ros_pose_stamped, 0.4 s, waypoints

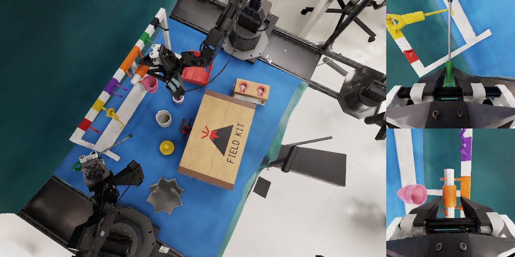R 215 -62 210, 87 39 -31, 33 1 94, 46. L 194 282 185, 75 -34 -56, -37 49 -79, 16. Camera -118 201 891, 12 -22 -97, -87 -49 0
right_pose: {position: {x: 0.2147, y: -0.0621, z: 0.2104}, orientation: {x: 0.481, y: 0.651, z: 0.512, w: 0.286}}
right_gripper: {position: 0.0460}
left_pose: {position: {x: 0.1939, y: 0.2823, z: 0.1848}, orientation: {x: -0.363, y: 0.805, z: -0.353, w: 0.309}}
left_gripper: {position: 0.0160}

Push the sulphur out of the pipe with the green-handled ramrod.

right_pose: {position: {x: 0.1404, y: -0.1142, z: 0.2331}, orientation: {x: 0.569, y: 0.635, z: 0.489, w: 0.183}}
right_gripper: {position: 0.0471}
left_pose: {position: {x: 0.1229, y: 0.1626, z: 0.2741}, orientation: {x: -0.245, y: 0.846, z: -0.285, w: 0.378}}
left_gripper: {position: 0.0018}
